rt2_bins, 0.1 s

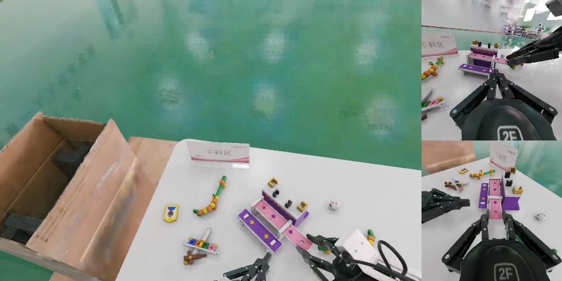R 459 -52 69, 44 69 -58, 84 -54 0, 36. L 405 32 63, 90 -39 -17, -37 -92 14, 0. Camera 226 41 719, 59 27 -76, 29 -95 -12

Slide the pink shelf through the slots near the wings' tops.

0 128 129 128 128 128 128 169 128 128 128 128 128 128 255
